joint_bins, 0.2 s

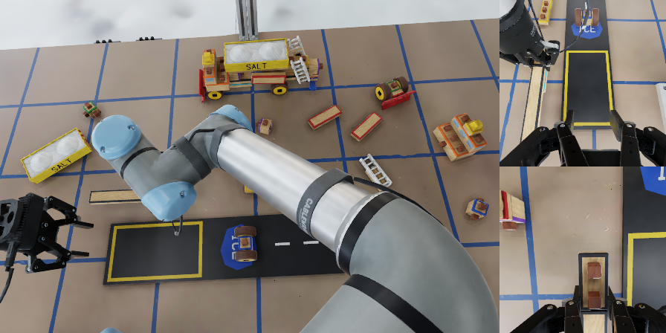R joints 132 -49 76 -118 -91 -228, 457 210 48, -1 0 -100, -100 0 1, 32. L joints -50 -70 -132 -87 68 133, 330 344 162, 0 -48 -88, -100 -1 0, 54. Camera 197 -27 807, 40 4 -92, -3 -100 -6

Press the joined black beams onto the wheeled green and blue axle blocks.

127 128 128 129 128 128 0 128 128 128 128 128 128 157
